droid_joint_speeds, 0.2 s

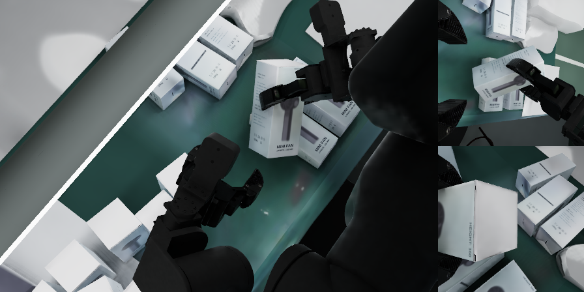R joints 2 -56 58 -140 -100 -22 -63, 261 -105 177, 42 23 -88, -53 -72 -45, 71. L joints 18 44 -13 -150 -8 49 -62, 242 72 269, 8 -70 -71, -99 -11 0, 75. Camera 87 313 1254, 19 -24 -95, -79 -61 0

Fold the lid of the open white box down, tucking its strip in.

[0.10, -0.10, -0.27, -0.04, -0.78, -0.27, 0.11, 0.37, 0.00, 0.00, 0.00, 0.00, 0.00, 0.00, 0.00, 0.28]
